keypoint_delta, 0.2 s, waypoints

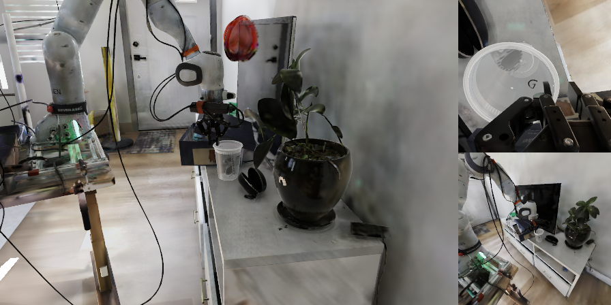R -63 421 1247, 0 100 0, -97 0 24, 28. Camera 567, 0 35 94, 100 0 0

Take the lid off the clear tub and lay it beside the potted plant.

R503500500505500499496501501
